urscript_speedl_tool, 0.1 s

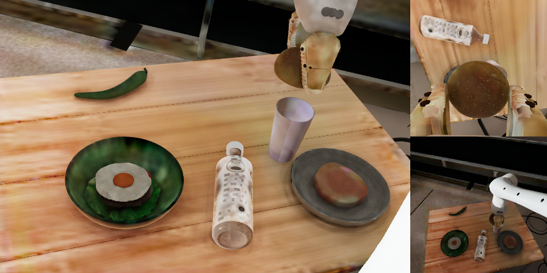R 220 465 700, -1 100 0, -14 0 99, 93. Camera 704, 9 67 74, 99 -13 0

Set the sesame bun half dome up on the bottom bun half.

speedl(in_tool([-0.002, -0.005, -0.004, 0.05, -0.01, -0.01]), a=5)
rq_move(116)
